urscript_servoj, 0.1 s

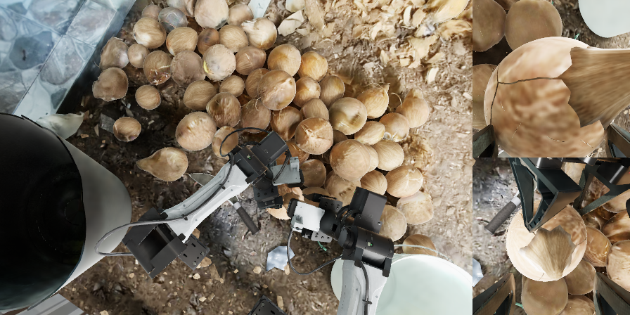R joints 20 99 89 -70 -31 -94, 301 -12 322, -2 53 -85, 90 38 22, 61. L joints -10 93 67 -54 34 28, 297 64 257, 5 -57 -82, -67 -63 40, 81. Camera 200 129 1099, 12 10 -99, 63 -78 0
servoj([0.3412, 1.7212, 1.5586, -1.2263, -0.5328, -1.6397]) # right
rq_move(97) # right
servoj([-0.1676, 1.6298, 1.1766, -0.9488, 0.5881, 0.4934]) # left
rq_move(44) # left

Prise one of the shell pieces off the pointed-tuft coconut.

servoj([0.3552, 1.7303, 1.5465, -1.1962, -0.5275, -1.6214]) # right
rq_move(99) # right
rq_move(152) # left
